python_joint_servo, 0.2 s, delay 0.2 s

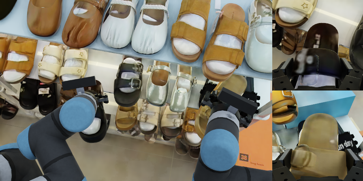R joints -178 -102 148 -181 -105 14, 424 -195 547, 70 -23 -68, -31 -95 0, 73. L joints -227 -114 150 -135 -65 -67, 368 239 465, 42 18 -89, 38 -92 0, 65. Camera 114 24 1300, 35 7 -93, 20 -98 0
right.servo_j([-3.112, -1.780, 2.575, -3.157, -1.827, 0.239])
right.gripper.move(0.073)
left.servo_j([-3.964, -1.998, 2.611, -2.361, -1.127, -1.170])
left.gripper.move(0.065)

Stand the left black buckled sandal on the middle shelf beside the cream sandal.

right.gripper.move(0.034)
left.servo_j([-3.829, -1.709, 2.649, -3.040, -1.074, -0.691])
left.gripper.move(0.026)
